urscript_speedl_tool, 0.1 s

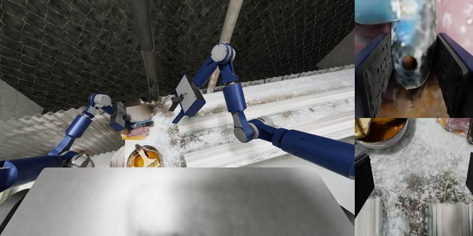R -18 429 325, -48 87 -12, -25 0 97, 66. L -335 698 427, 26 96 5, 21 0 -98, 29. Base. Camera 720, 0 81 58, 100 0 0

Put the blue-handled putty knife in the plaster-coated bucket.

speedl(in_tool([0.000, 0.000, 0.000, 0.00, 0.00, 0.00]), a=5) # right
rq_move(59) # right
speedl(in_tool([0.000, 0.000, 0.000, 0.00, 0.00, 0.00]), a=5) # left
rq_move(255) # left
set_base([0.000, 0.000, 0.00])
